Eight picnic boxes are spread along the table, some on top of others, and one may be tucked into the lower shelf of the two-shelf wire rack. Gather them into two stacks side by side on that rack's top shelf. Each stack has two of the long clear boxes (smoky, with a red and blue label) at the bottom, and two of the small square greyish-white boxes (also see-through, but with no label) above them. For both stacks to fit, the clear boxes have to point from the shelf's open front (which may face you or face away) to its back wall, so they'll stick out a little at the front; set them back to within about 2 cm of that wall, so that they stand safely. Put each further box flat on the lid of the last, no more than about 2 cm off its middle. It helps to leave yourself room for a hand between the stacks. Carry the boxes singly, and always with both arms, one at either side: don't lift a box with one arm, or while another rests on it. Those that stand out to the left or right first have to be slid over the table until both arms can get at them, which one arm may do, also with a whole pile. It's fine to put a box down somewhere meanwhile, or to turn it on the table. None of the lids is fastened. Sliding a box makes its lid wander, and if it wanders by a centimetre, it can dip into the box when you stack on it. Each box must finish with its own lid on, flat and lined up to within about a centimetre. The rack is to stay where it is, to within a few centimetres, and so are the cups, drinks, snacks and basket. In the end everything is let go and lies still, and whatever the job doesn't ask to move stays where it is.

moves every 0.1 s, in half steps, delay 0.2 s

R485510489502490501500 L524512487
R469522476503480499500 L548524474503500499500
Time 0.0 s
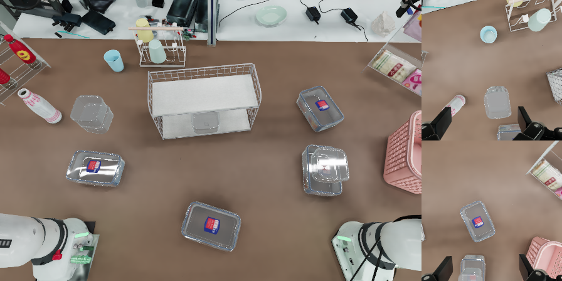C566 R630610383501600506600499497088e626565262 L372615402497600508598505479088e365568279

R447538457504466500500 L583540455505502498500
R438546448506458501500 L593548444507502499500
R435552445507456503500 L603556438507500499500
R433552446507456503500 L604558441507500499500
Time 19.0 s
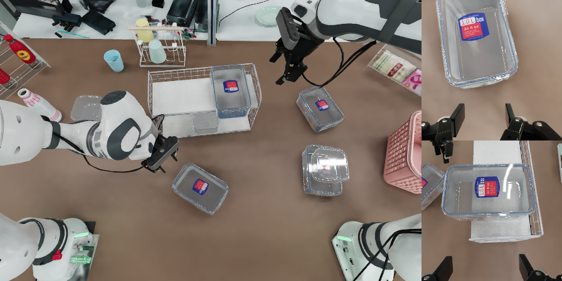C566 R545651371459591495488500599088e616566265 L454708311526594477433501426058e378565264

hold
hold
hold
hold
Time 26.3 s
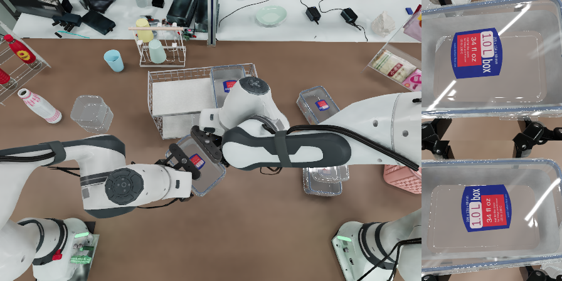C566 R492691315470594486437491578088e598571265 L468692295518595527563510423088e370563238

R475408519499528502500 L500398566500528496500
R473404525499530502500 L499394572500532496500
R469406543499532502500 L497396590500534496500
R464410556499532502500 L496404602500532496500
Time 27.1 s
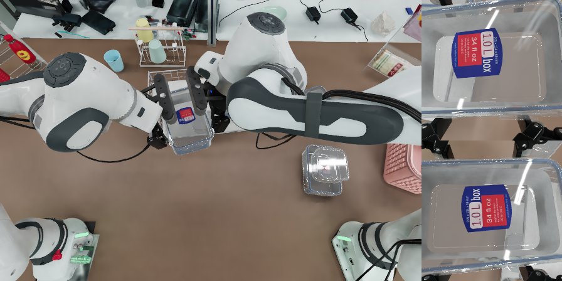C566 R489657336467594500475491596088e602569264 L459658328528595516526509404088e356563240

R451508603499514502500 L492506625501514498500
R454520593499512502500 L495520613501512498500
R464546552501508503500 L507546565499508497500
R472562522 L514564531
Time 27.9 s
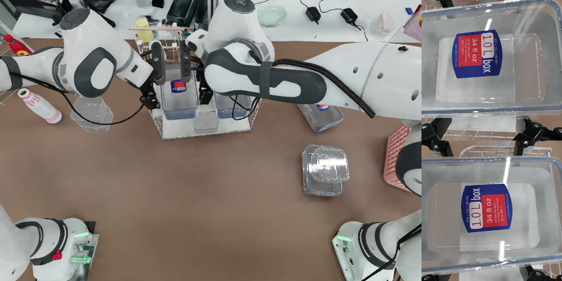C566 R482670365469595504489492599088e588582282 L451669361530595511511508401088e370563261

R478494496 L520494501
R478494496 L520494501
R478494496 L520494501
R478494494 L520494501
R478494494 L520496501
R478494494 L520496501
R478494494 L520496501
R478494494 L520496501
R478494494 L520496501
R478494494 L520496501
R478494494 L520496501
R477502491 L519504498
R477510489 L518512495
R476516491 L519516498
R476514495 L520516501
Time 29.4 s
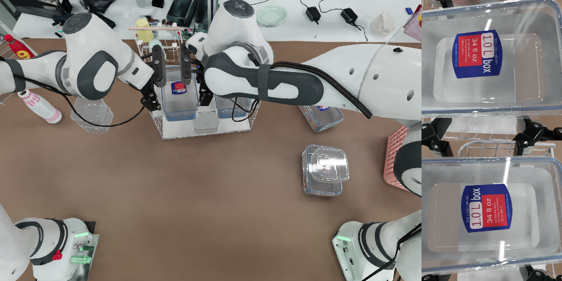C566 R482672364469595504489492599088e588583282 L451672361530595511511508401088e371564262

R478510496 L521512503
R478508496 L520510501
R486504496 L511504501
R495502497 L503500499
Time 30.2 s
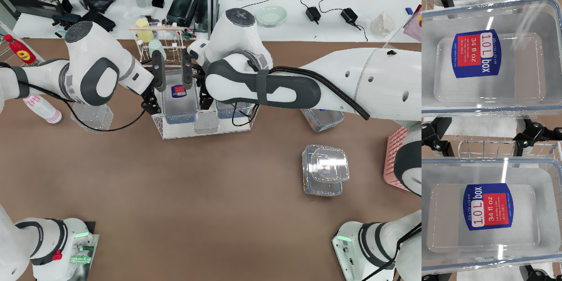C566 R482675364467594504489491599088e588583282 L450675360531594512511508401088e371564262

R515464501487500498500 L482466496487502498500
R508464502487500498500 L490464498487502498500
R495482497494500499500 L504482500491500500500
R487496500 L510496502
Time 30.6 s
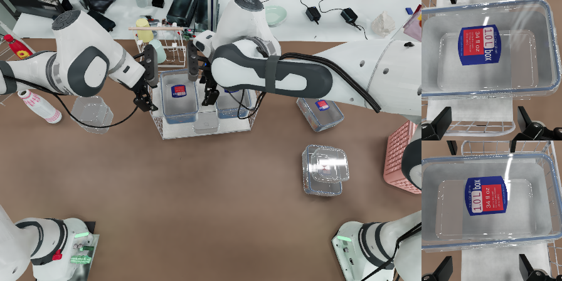C566 R486670364467594498489498599088e591582283 L447670359532594506511502401088e368563261

R482506500 L514506504
R484504501 L514506504
R489502504 L511502505
R492502503 L510504502
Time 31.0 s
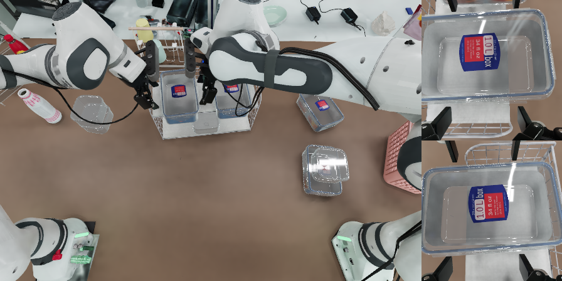C566 R484668363467594496489500599088e590583283 L448668359532595503511500401088e369563261

R499502502 L501504503
R505502503 L492504503
R514502504 L486502502
R518502504 L483502499
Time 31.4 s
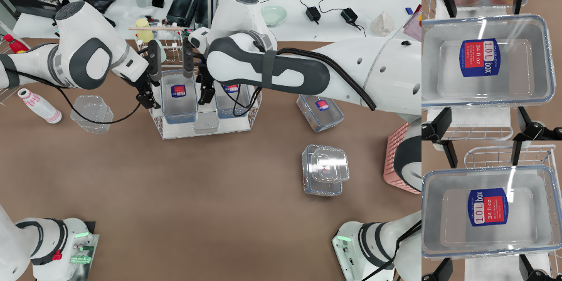C566 R483668363467594496489500599088e589583284 L449668360532595503511500401088e369563262

R511500501 L490502498
L495504497
hold
hold
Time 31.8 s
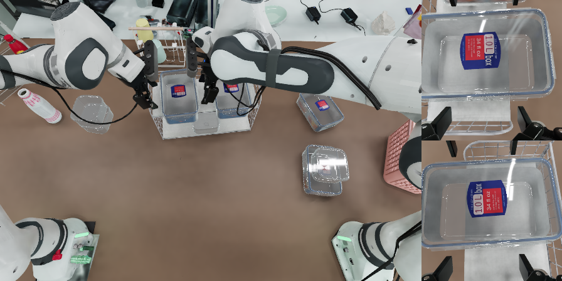C566 R485668364467594496489500599088e590582283 L447668359532595503511500401088e368563261

hold
hold
hold
hold
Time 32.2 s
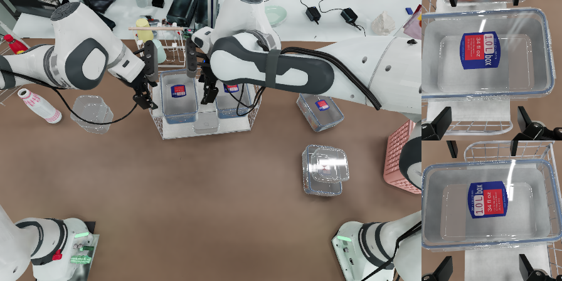C566 R485668364467594496489500599088e591582283 L447668359532595503511500401088e368563261

hold
R510472502 L496484503
R519444502 L495468502
R562434490496500500500 L492444498
R597450478493502501500 L489434495
R626482467490504502500 L492432485
R631494463490504502500 L496434476
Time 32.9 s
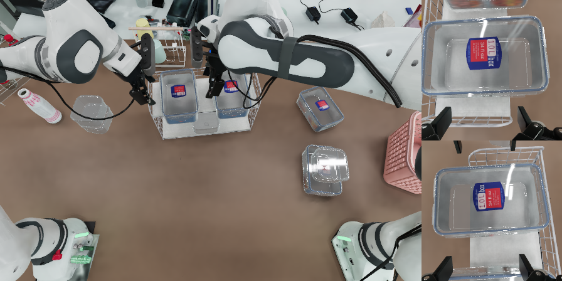C566 R493659363467594495490501599088e595578279 L446661360532595504511500401088e366563259

R630502460490504502494 L514456447500502500500
R631500463491504505494 L525476428500504500500
R632502461491504505493 L534498414500504500494
R632504461491504505500 L533502421501504498494
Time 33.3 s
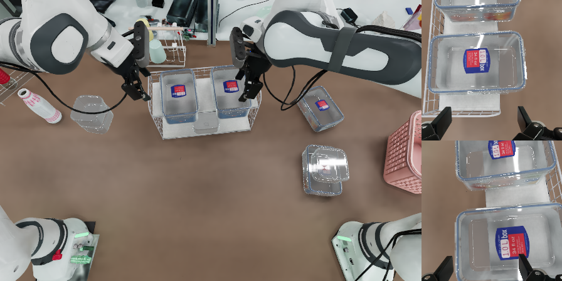C566 R520657357466594490494508599085e609568267 L447650353532595503510500401088e361562252

R629510462491504505500 L535506421501504498491
R626512463491504505500 L540512421501504498500
R626514463491504505500 L542520425500506500493
R626514463491504505500 L544526430500506500500
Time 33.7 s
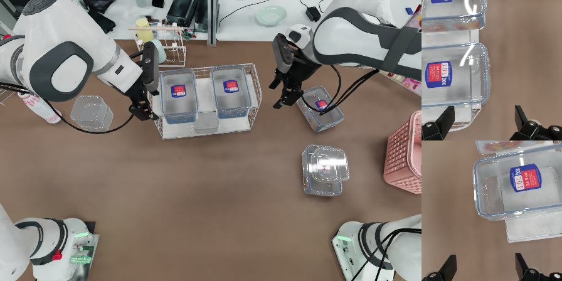C566 R547658350463592486497514599080e620564255 L455650336533594502507500400080e357562246

R628518463491506505494 L547534438501506498493
R628522463491506505494 L547540443501506498500
R628524463492504503493 L547552452499506497493
R625522464490504502500 L550558460499506497495
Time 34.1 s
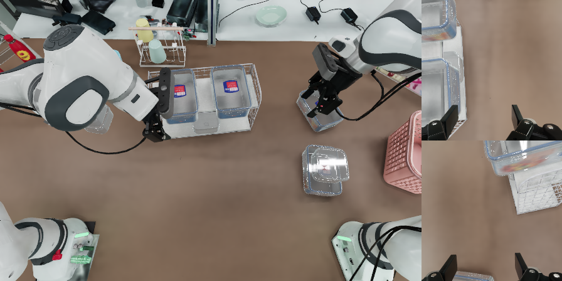C566 R574662343459589482502521598076e627563245 L464656322533594501502501400072e357562244

R625522464492504503495 L550564470499506497492
R627522465491504505500 L550568475501506498495
R628524463491504505500 L544566483501504498494
R627522465491504505500 L540566486500504500500
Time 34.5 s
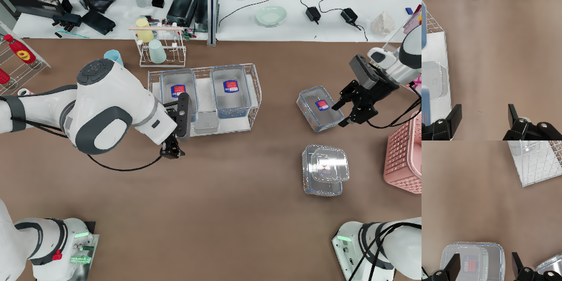C566 R600667337456587478505527596070e631563240 L474669314534594499497500400063e364562248

R626522467492504503500 L533558491
R627524465492504503500 L529552494
R622526467491504505494 L525542494499502497500
R615528468491504505494 L520538496
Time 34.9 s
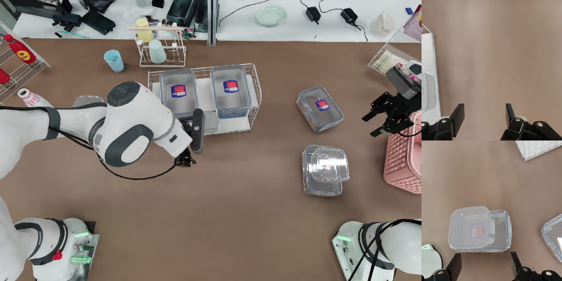C566 R627671330453584475509533594069e634563241 L481682312533594499495500400059e373563254

R577544468492502503494 L516528499
R540556466495500502500 L513526500
R502554472 L508512497
R492544480 L503502499
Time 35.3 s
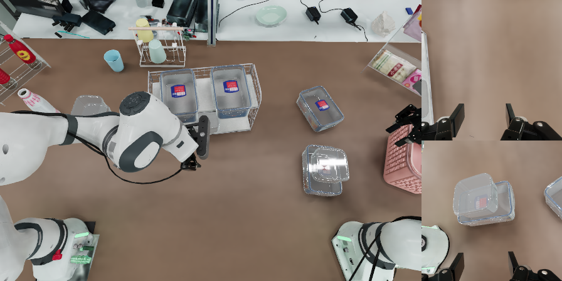C566 R647679323449582472511538592062e635563248 L484689311534594498494500400059e379564258

R488518492
R494506499
hold
hold
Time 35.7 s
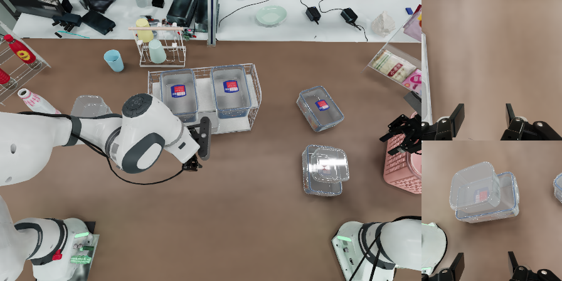C566 R646686319450581471511539591062e636563250 L485690311534594498494500400059e381565259

hold
hold
hold
hold
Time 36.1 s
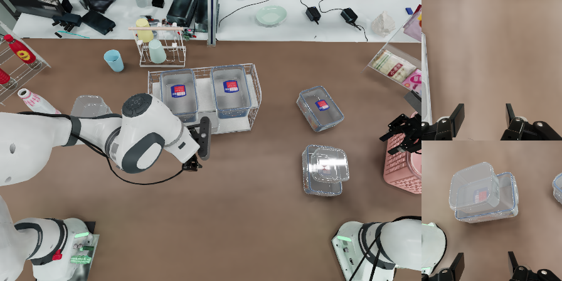C566 R646686320450581471510539592062e636563250 L485690311534594498494500400059e381565259

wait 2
R488516492
R477532487
R463558480
R458568478
R452576475
R454578476
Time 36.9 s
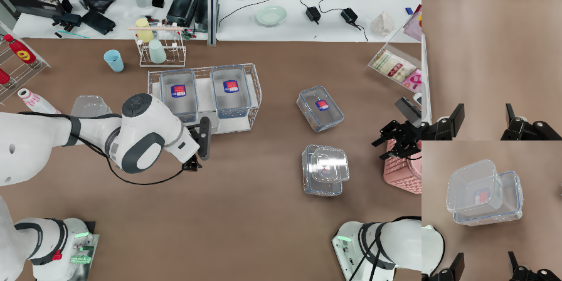C566 R640694316449581471510539591062e635563251 L485690311534594498494500400059e381565259

R451578477
R452578475
R455572479
R460564481
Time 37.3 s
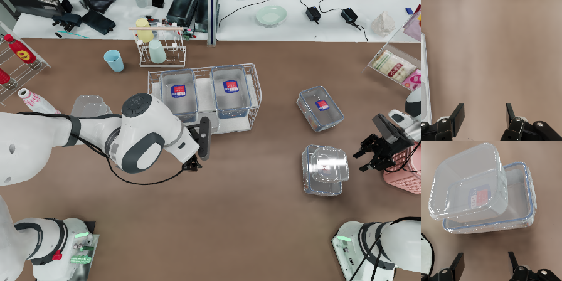C566 R630709310449581471510539591062e634564256 L485690311534594498494500400059e381565259

R467552486
R469544490
R472524498
R472512502
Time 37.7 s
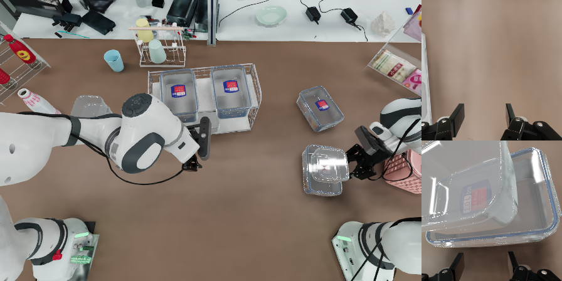C566 R622721306449581471510539591062e631565265 L485690311534594498494500400059e381565259

R461502508500496500500
R448502511498492499500
R431502514499488497500
R425502518501486498500
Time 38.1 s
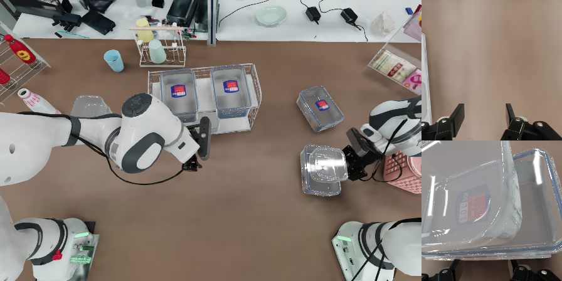C566 R615723306450581470508539592062e628566268 L485690311534594498494500400059e381565259

R421502511500490500500
R421502507500494500500
R423504503
R421504502
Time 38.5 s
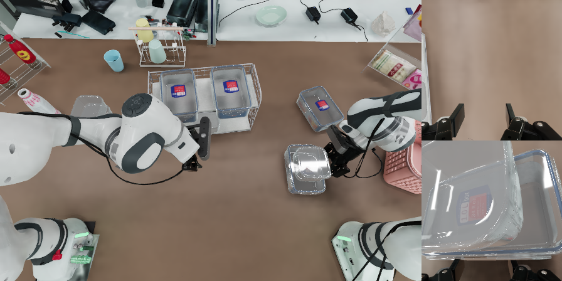C566 R600723308452581466500539592062e623567269 L485690311534594498494500400059e381565259

R421502502
R420502504
R421502502
R420504502
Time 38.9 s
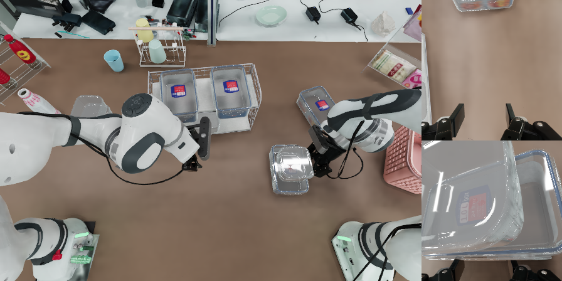C566 R584723309453581466500539592062e618567269 L485690311534594498494500400059e381565259

R421502502507500499500
R420500504513500500500
R420496502518500500500
R420496500518500500500
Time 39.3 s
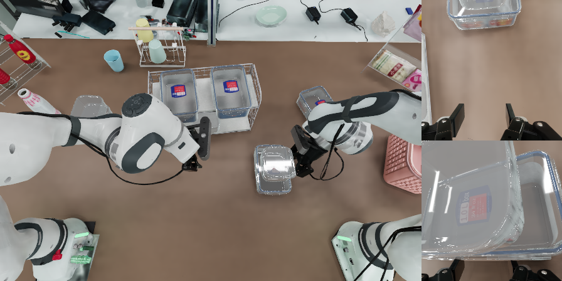C566 R567723309453582468499536593062e613568269 L485690311534594498494500400059e381565259

R421496502518502500495
R421496502520502501495
R420498504520500501500
R420500502521500499500
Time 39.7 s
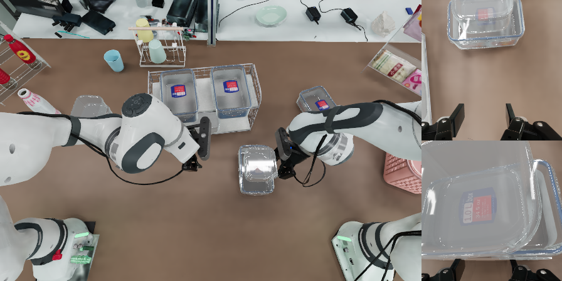C566 R551722309453586479500524597059e609567266 L485690311534594498494500400059e381565259

R421500502519502498500
R422498501518504500500
R432498499515506501500
R440500500515510501500
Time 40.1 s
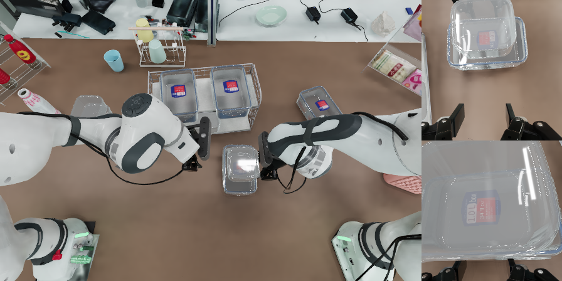C566 R535721309453588491500510599057e603569264 L485690311534594498494500400059e381565259

R458502500512508499500
R465502499507506499500
R501502503
R529502500
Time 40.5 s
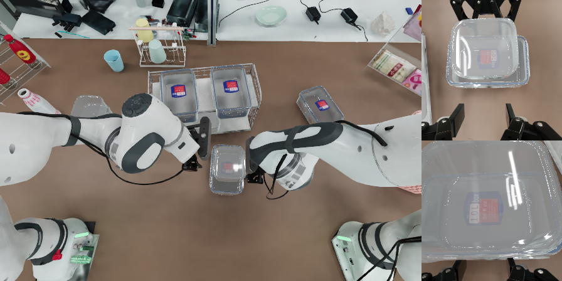C566 R524720309453588502506501600057e598570265 L485690311534594498494500400059e381565259

R538486498500500496500 L504522500
R526466497501498494500 L507542499
R504448495500498487500 L515566501
R499444493499500484500 L521572501
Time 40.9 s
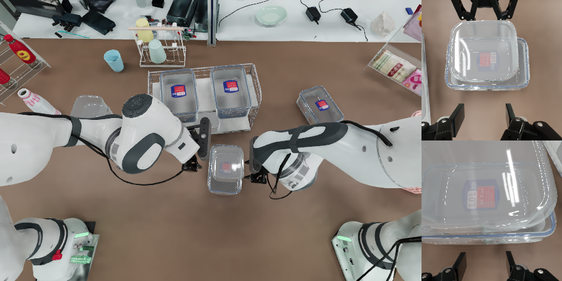C566 R529719309455589503507500600057e600569263 L485692311534594498494500400059e382565260

R495448496498500481500 L521556501
R497450496499500484500 L519542502
R503474499498500490500 L512516503
R502492501 L505506503
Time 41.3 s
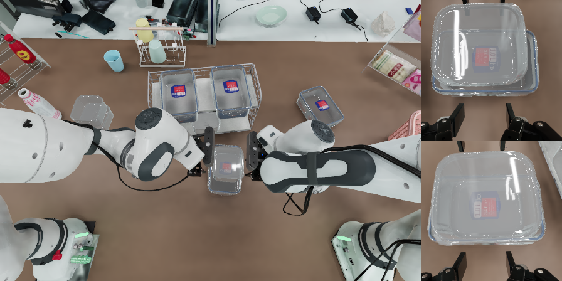C566 R528708308463593502506500600057e608565255 L488705310534594498494500400059e391569265

R502506501
hold
hold
hold
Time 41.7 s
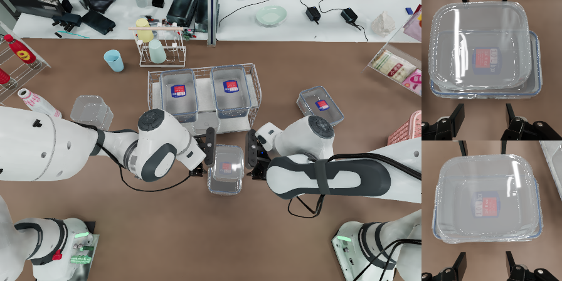C566 R529706308466594502506500600057e610564252 L489706311534594498494500400059e393570266

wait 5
L514500504
L527500508
R488500507 L531500506
R475500515500498500500 L521502501
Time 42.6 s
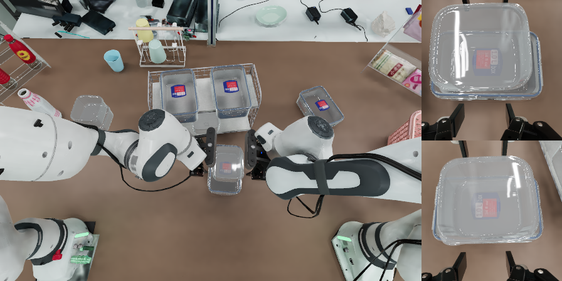C566 R528706308466594502506500600057e610565253 L490706311535594498494500400059e393570267

R472502511 L516500499
R480502506 L518498500
R485500499 L518500500
R478496500 L525498499
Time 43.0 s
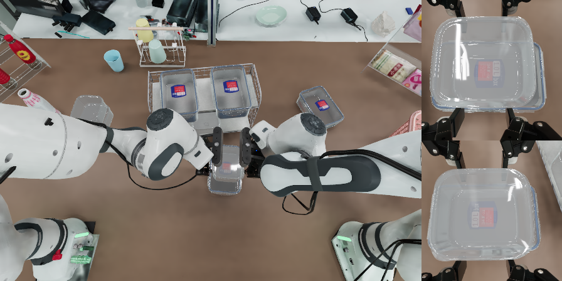C566 R524707310466594502505500600057e608565255 L494707311534594498494500400059e396572268

R477474498 L523474498
R478450496 L522452495
R465444457501496503500 L509446453502496496500
R452456415501492503500 L498456411502492496500
